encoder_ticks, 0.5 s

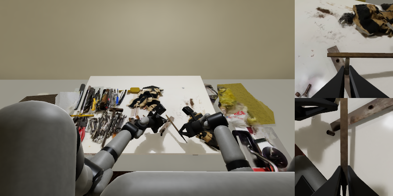R joints 13 11 -4 -108 -27 59 -67, 468 -109 72, 19 60 -78, 55 -72 -43, 9. L joints -3 12 -26 -71 -6 0 -36, 537 -29 73, 41 -77 -49, -88 -47 0, 7. Torso joints 327. Base. Camera 64 61 738, 70 1 -71, 1 -100 0
2192,2177,2004,818,1742,2717,1289,9,2010,2184,1756,1236,1976,2043,1633,7,327,0,0,2048

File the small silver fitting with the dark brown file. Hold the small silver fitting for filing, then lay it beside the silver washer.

2105,2129,1970,915,1725,2732,1299,0,2010,2184,1756,1237,1976,2043,1633,0,327,0,0,2048
